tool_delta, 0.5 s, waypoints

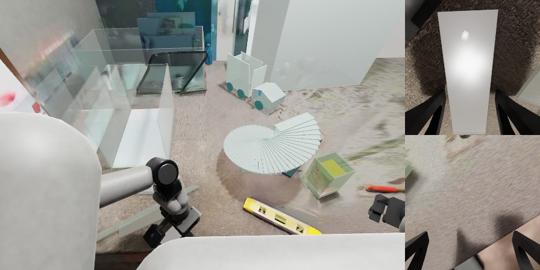R 495 552 211, 22 91 35, 85 0 -53, 89. L -76 638 238, 0 100 0, -73 0 68, 53. Base. Camera 650, -1 71 70, 100 2 0

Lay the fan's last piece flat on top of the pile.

R500500500 L498501500500500500502 B500500500
